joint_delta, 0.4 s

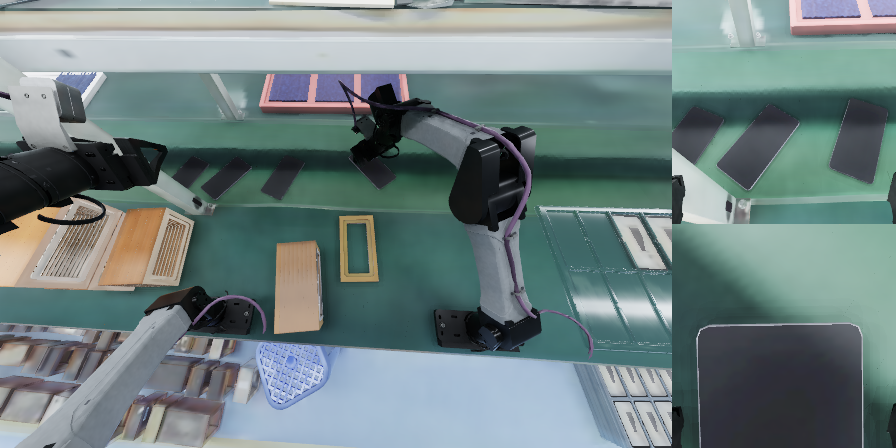R joints 25 148 125 -44 -5 -13, 527 -63 29, 32 26 -91, 63 -78 0, 90. L joints 18 48 59 -44 14 11, 272 378 316, 84 2 -54, 1 -100 -2, 90. Camera 57 9 568, 35 4 -94, 5 -100 -2

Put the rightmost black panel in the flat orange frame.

R502516495510500499500
